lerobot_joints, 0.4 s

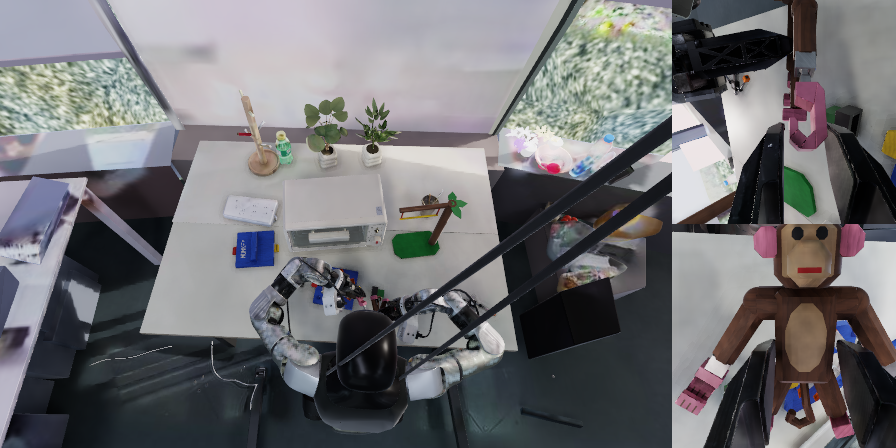R joints -46 -70 37 -19 -10 -54 52, 180 -61 94, -10 65 -75, -3 76 65, 32. L joints -64 51 -39 3 -3 -57 -69, 222 5 139, -15 -75 -65, 7 65 -76, 18. Camera -84 47 1137, 47 3 -88, 5 -100 -1
{"right_j1.pos": -45.9, "right_j2.pos": -70.5, "right_j3.pos": 36.9, "right_j4.pos": -19.1, "right_j5.pos": -9.5, "right_j6.pos": -53.8, "right_j7.pos": 52.4, "right_grip.pos": 39, "left_j1.pos": -63.8, "left_j2.pos": 50.5, "left_j3.pos": -39.2, "left_j4.pos": 2.9, "left_j5.pos": -3.3, "left_j6.pos": -56.8, "left_j7.pos": -68.8, "left_grip.pos": 22}

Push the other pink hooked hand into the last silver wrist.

{"right_j1.pos": -45.7, "right_j2.pos": -70.4, "right_j3.pos": 36.7, "right_j4.pos": -19.0, "right_j5.pos": -9.5, "right_j6.pos": -53.7, "right_j7.pos": 52.6, "right_grip.pos": 0, "left_j1.pos": -61.0, "left_j2.pos": 50.9, "left_j3.pos": -38.4, "left_j4.pos": -2.9, "left_j5.pos": -0.5, "left_j6.pos": -52.9, "left_j7.pos": -67.0, "left_grip.pos": 0}
